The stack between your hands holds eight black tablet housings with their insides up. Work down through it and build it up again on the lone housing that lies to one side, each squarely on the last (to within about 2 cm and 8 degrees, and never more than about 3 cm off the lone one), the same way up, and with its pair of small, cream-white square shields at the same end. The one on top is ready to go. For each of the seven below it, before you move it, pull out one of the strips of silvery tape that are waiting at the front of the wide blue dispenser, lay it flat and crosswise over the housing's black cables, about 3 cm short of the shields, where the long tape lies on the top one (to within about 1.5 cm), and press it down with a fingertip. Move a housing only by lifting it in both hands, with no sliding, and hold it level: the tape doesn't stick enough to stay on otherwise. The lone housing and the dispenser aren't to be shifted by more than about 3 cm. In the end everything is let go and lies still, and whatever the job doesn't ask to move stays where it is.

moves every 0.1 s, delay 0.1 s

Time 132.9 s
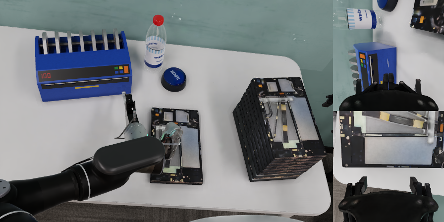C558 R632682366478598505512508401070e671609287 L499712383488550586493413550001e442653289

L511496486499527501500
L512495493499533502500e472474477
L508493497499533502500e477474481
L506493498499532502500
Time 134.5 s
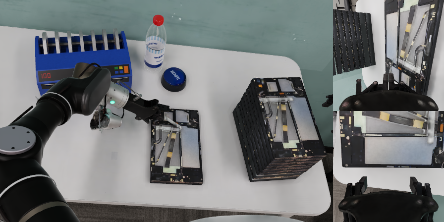C558 R632682366478598505512508401070e671609287 L525712376582557500557418500001e453638308

L499500502
hold
hold
hold
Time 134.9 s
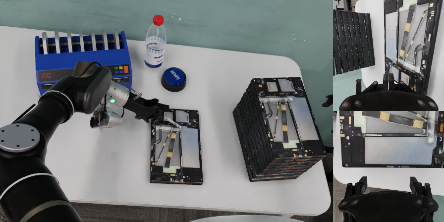C558 R632682366478598505512508401069e671609287 L524712377582558499558418500001e454638309

hold
R496500500 L499504500500500503500
R491500499 L499508500500500506500
R480500499499501500500 L499515499500501513500
R471500498 L498520499500501518500
R467501497499501499500 L498520499501501521500
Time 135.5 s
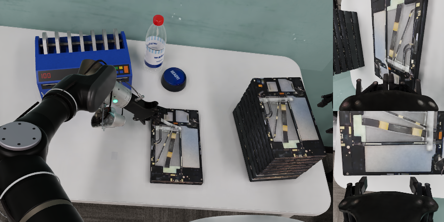C558 R626682365478597504510507401070e670608288 L522718377572570499570428501001e455637310

R465501496 L496520500501501523500
R464501496499501500500 L499515499501501521500e515487512
R465501496 L499512500501501519500e517486512
R466501497499501499500 L496508499501502514516
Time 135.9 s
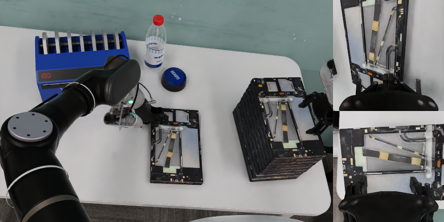C558 R610682363478598504507505400070e666605294 L520726377543591499591457500001e459634313

R465501497 L500504499500501507516
R464502496499501500500 L498501499500500503512
R465502496 L498498500
R465501496498501499500 L497495500500500503500e503486504
